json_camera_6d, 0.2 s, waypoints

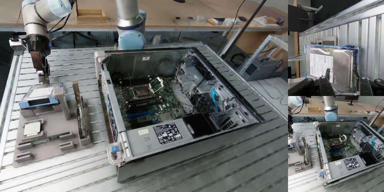R -389 -59 575, 20 98 -10, -32 16 94, 46. Camera 501, 17 -65 -74
{"arm": {"position": [-0.389, -0.059, 0.575], "rotation": [-0.928, 0.153, -0.341, -0.317, 0.158, 0.935], "gripper": 0.046}}

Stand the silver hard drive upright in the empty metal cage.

{"arm": {"position": [-0.388, -0.053, 0.578], "rotation": [-0.928, 0.155, -0.338, -0.314, 0.159, 0.936], "gripper": 0.046}}
